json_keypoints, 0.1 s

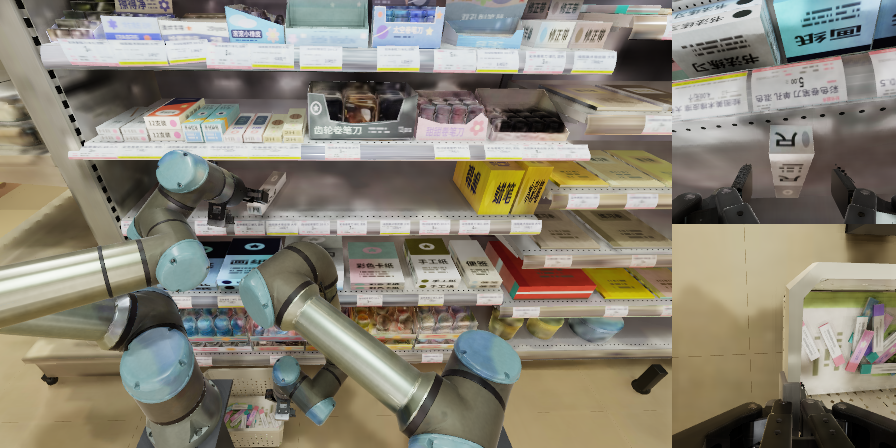R 208 143 194, 21 13 -97, 0 99 13, 4. L 407 201 880, 76 -16 -62, 21 98 0, 66. Camera -342 -7 1316, 82 -3 -57, -2 -100 1
{"right": {"points": [183.4, 127.9, 310.4, 208.1, 131.1, 192.3, 208.1, 155.3, 195.5]}, "left": {"points": [315.1, 220.2, 954.9, 415.9, 242.6, 880.1, 397.8, 158.6, 879.9]}}

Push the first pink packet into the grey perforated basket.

{"right": {"points": [173.8, 121.3, 285.7, 198.5, 126.5, 168.0, 198.5, 146.5, 170.6]}, "left": {"points": [315.0, 220.1, 955.0, 415.8, 242.6, 880.3, 397.7, 158.5, 880.0]}}
